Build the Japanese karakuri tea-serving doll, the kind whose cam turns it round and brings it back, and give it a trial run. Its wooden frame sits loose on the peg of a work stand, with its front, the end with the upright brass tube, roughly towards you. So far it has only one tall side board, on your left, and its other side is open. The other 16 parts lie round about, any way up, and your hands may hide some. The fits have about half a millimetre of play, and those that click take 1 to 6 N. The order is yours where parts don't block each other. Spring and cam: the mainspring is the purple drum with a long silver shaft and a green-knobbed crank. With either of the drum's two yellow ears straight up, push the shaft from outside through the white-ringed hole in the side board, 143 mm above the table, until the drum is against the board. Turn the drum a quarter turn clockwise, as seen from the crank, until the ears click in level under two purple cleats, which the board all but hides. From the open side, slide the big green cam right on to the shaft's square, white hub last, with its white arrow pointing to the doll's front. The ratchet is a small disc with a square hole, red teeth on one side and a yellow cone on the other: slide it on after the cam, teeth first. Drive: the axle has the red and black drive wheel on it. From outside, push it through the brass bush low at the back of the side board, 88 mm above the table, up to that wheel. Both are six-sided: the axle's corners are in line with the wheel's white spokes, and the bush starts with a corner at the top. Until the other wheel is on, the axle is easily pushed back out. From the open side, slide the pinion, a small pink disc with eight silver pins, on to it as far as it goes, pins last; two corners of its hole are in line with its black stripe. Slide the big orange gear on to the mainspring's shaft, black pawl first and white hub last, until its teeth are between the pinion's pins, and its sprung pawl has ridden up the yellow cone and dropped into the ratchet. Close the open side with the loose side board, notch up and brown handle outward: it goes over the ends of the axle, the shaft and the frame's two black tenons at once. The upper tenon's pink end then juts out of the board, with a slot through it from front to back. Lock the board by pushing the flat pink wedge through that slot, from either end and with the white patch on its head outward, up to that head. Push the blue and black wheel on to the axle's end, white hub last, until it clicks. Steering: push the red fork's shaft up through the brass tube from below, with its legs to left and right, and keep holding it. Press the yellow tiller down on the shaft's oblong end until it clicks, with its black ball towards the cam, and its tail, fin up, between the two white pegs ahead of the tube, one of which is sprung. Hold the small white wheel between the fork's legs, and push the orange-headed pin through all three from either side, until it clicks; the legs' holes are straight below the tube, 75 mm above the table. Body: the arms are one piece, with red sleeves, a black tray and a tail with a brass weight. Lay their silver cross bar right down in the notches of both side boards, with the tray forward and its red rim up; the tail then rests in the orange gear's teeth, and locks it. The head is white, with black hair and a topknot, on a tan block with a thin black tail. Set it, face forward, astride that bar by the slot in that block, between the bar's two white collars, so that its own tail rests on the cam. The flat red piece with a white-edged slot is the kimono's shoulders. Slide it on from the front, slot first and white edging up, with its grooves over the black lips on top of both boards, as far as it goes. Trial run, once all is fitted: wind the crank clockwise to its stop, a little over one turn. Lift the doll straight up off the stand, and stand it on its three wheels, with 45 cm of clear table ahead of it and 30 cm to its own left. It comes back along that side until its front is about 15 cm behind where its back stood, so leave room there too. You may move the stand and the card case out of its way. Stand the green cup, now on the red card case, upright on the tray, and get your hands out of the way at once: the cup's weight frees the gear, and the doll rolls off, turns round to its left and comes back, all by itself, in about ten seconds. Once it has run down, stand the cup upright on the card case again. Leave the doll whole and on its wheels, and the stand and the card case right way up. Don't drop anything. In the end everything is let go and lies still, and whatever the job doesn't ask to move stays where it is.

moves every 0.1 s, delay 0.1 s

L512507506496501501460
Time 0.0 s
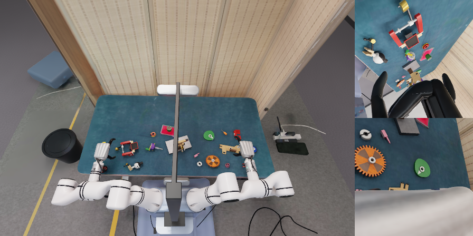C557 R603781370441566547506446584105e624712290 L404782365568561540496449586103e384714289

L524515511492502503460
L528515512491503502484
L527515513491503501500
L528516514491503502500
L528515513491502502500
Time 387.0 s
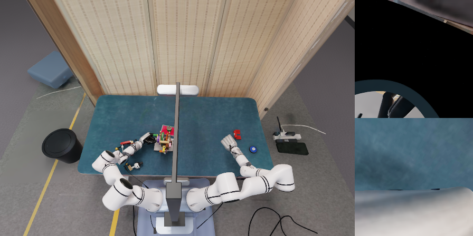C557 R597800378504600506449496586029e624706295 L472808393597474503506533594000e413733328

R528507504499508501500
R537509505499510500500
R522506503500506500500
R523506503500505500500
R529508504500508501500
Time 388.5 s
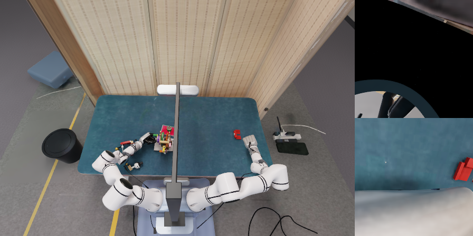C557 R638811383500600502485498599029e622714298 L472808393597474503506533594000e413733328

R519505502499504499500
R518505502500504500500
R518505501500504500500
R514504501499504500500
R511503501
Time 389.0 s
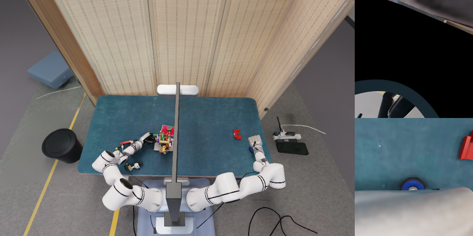C557 R647813384499600501494499600029e621717301 L472808393597474503506533594000e413733328

R509502501500502500500
R509503500
R508503500499502500500
R508502500
R508502501500502500500
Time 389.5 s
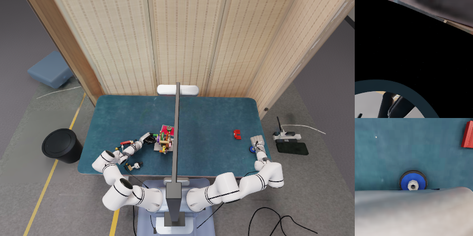C557 R652815384499600500498500600029e620719302 L472808393597474503506533594000e413733328

R505502500
hold
hold
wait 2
R500509500
R500515499500499499500
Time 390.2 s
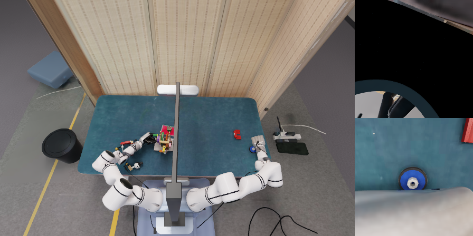C557 R653816384499600501499499600029e620720303 L472808393597474503506533594000e413733328

R499514499
R501510500
R501509501
R500508500500499500500
R500506501
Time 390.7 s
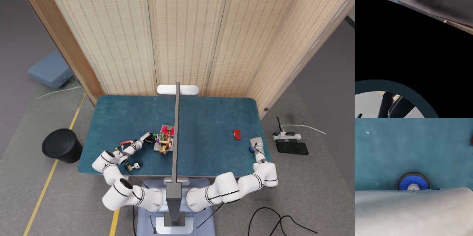C557 R653822384499600500498500600030e617726304 L472808393597474503506533594000e413733328

R501505501
R500506500
R500504500
R500502500
R501500501500499500491
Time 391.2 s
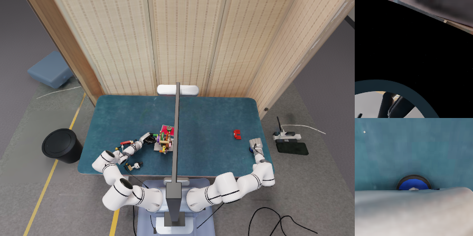C557 R653825384500600500498500600030e616729306 L472808393597474503506533594000e413733328

R500500501500499500491
hold
hold
hold
hold
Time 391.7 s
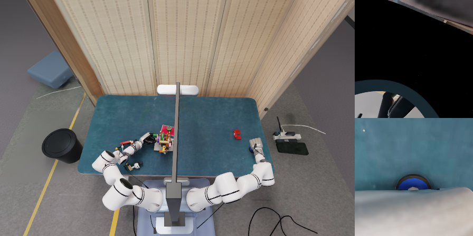C557 R653825384500600500497500600026e615729306 L472808393597474503506533594000e413733328

R500501500500500500477
R501503500500500500477
R501503500500500500484
R500503498499500499484
R500503498499500500484
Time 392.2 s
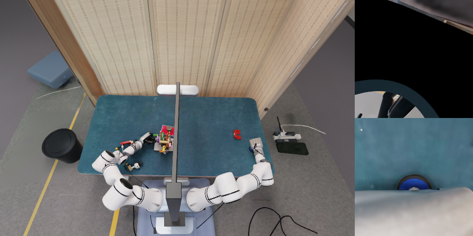C557 R653825385500600501497499600020e615730306 L472808393597474503506533594000e413733328

R499503498
R499503498
R499503497
R499503497
R499503498
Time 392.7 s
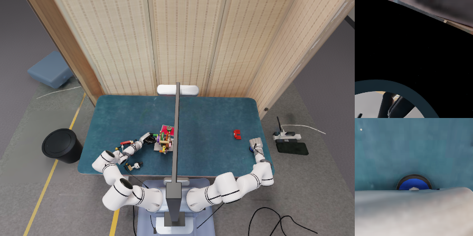C557 R653825385500600501497499600020e615730306 L472808393597474503506533594000e413733328

R499503498
R500502498
R498490498
R497477498
R489470502499500504490
R480472504498499507490
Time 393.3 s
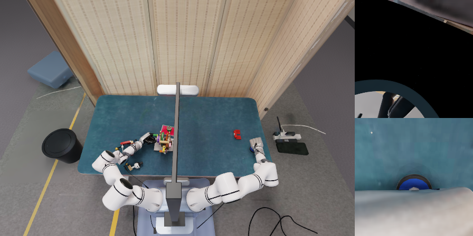C557 R651819383498600498497502600020e618722304 L472808393597474503506533594000e413733328

R471480504496497509490
R468484504495497509490
R473488504496497507490
R472491503496498508490
R470491502495497508490
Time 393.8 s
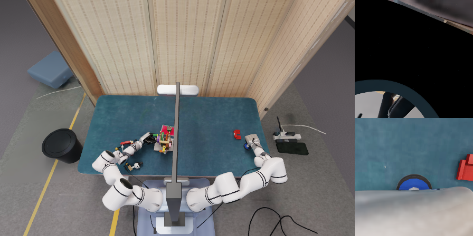C557 R636812384481598489492509599020e620709306 L472808393597474503506533594000e413733328

R466491503495496509490
R481493503497497505490
R481494502496497505490
R472492503495497508490
R467490506496495508490
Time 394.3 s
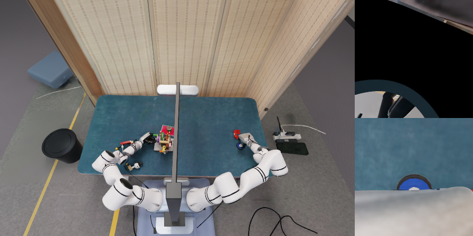C557 R622810384467593481488516598020e618702312 L472808393597474503506533594000e413733328

R480494503498497505490
R481495502498498505490
R471494503497499509490
R464492506497497510490
R479494503498498506490
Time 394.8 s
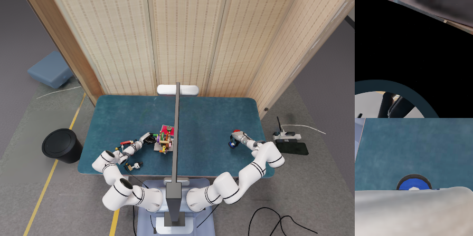C557 R605807385452583472481521596020e614698320 L472808393597474503506533594000e413733328

R480496504500499505490
R472496505499501509490
R462495506499501512490
R477496504500500507490
R477497504500502507490
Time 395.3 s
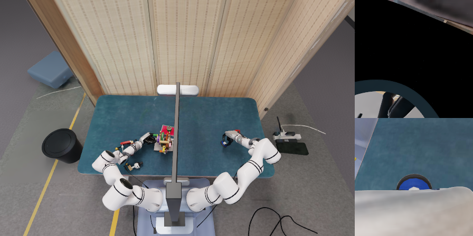C557 R592807386442576471479521596020e611698323 L472808393597474503506533594000e413733328

R468497506501503510490
R461497506501503512490
R475497504500502508490
R476497505500502508490
R469497506501504510490
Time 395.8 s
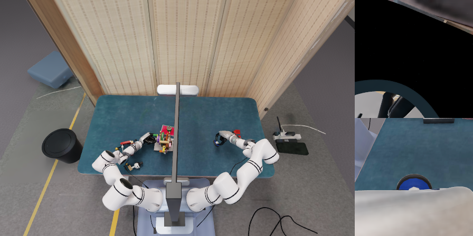C557 R579806387430566473481519596020e611701324 L472808393597474503506533594000e413733328

R462496506501504512490
R475496505500503508490
R477497505501503507490
R470498505502504510490
R462497504501504512490
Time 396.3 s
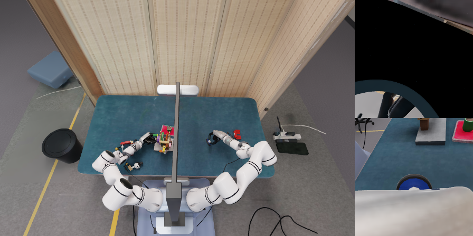C557 R564806389419555478484515598020e611707324 L472808393597474503506533594000e413733328

R476496505501503508490
R476496504502503508490
R470498504503505510490
R462497503502505513490
R476496504502504508490e495514502
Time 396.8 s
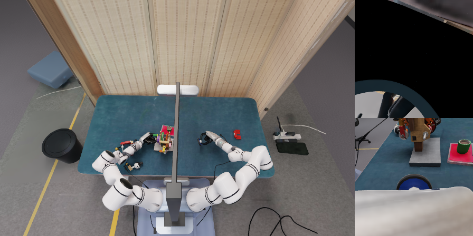C557 R546807389409538485489511599020e610718322 L472808393597474503506533594000e413733328

R478497504503504507490
R470498504503505510490
R463500501503506511490
R478497504503505507490
R478497504502505508490
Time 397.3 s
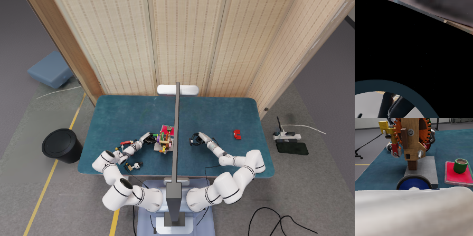C557 R533807389404526493494507600020e607729321 L472808393597474503506533594000e413733328

R473498506504506510490
R468500503503505511490
R481499504503504507490
R485498505503504505490
R485498506503505505490
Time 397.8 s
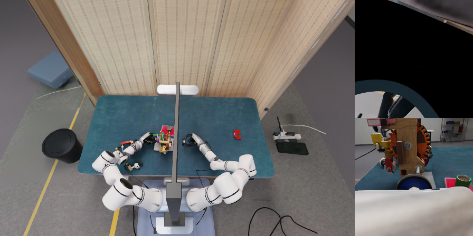C557 R518808390401511501501502600020e599741320 L472808393597474503506533594000e413733328

R485499504502504505490
R491499505502503504490
R494499505502503503490
R495498505502502502490
R495498504502502502490
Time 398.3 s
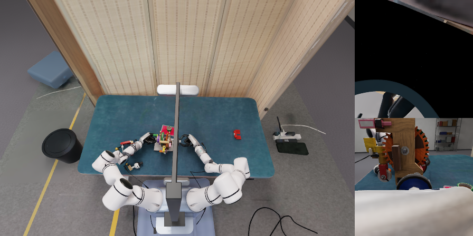C557 R511808389400503505505501600020e594747318 L472808393597474503506533594000e413733328

R496498505502502502490
R496499504502502502490
R497498504502502501490
R498498504
R501498505
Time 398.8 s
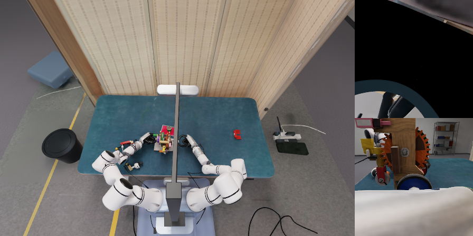C557 R508808389400500506506500600020e591750318 L472808393597474503506533594000e413733328

R503498505
R504498504
R503498504
R503498504
R503499503
R502500502
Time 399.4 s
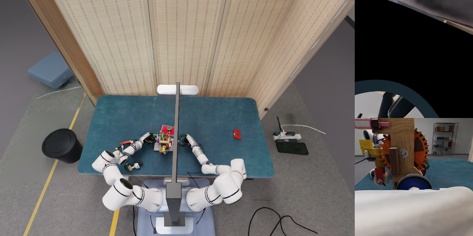C557 R508808390400500507507499600020e591750318 L472808393597474503506533594000e413733328

hold
hold
hold
R497499500
R494499501500501501490
R494499500
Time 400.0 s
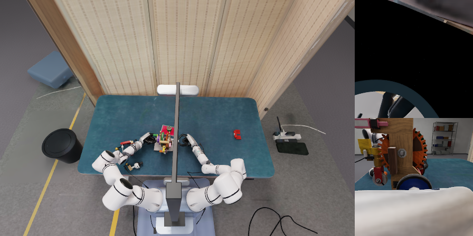C557 R508807391400500507507499600020e590750318 L472808393597474503506533594000e413733328

R494500499
R494500500
R493500500
R494500500
R492500500
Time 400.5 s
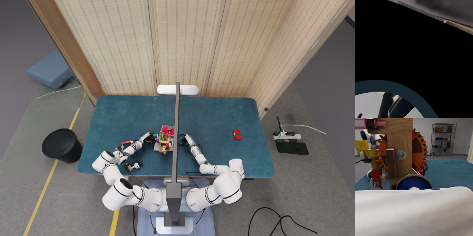C557 R505807391400500508508499600020e588751318 L472808393597474503506533594000e413733328

R493500500
R493500500e494499507
R492500500e493498507
R494500499
R494500499
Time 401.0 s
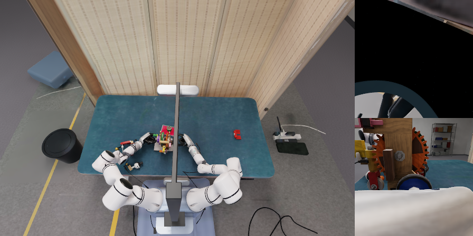C557 R502807391400500508508499600020e586751320 L472808393597474503506533594000e413733328

R492500499
R492500499
R492500499
R492500499
R493499499e494498507
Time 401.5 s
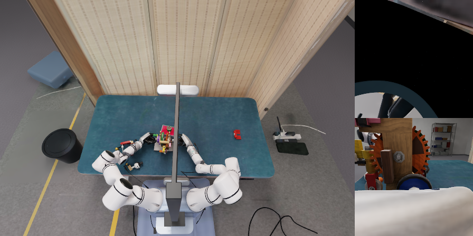C557 R499807391400500508508499600020e584752321 L472808393597474503506533594000e413733328

R495499499e495497507
R496499498
R500500500500500500490
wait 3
R500500500500500500515 L488500499500500501500
R500500499500500500515 L476500499500500503500
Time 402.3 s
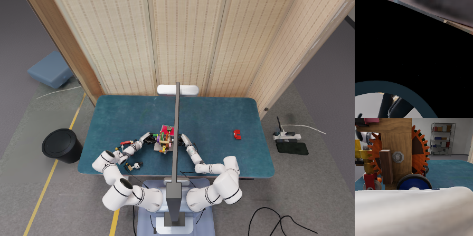C557 R499807392400500509509499600020e583751322 L472808393596474503506533594000e412733328

R501499499500499500511 L468500497502499508530
L467498495503498511530
R500501498500499500510 L472496489502497513518
R499501497499500500510 L474495487503497516505
R500502498499500500506 L476493484503496516500
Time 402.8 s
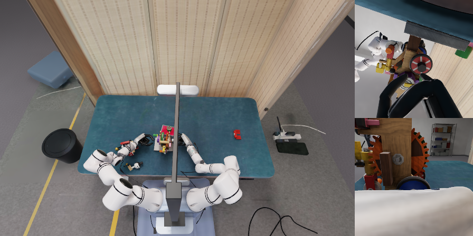C557 R499807392400500508508499600031e583750323 L461807387600495500501527596024e403723325

Re498496506 L476493484503495517500
R506501500e501494506 L477494483502495516500
R513500500 L477494483502496516500
R520499499501500499500 L475496485502496517500
R523498497501500498500 L474499486501496518500
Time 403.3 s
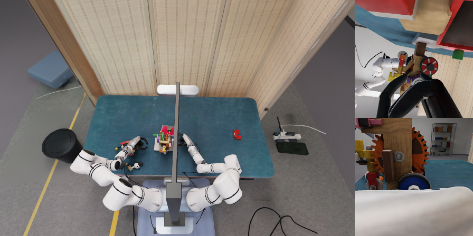C557 R502807391400500508508499600031e585749323 L452804379597525504491519598024e396712321

R529495496502501496500 L475500488500497517500
R532492495503501494500 L475501489500497517500
R522493496502501496500 L481501493500498512500
R522492495502501495500 L484501493500498509500
R527489493503500492500 L480503492500498513500
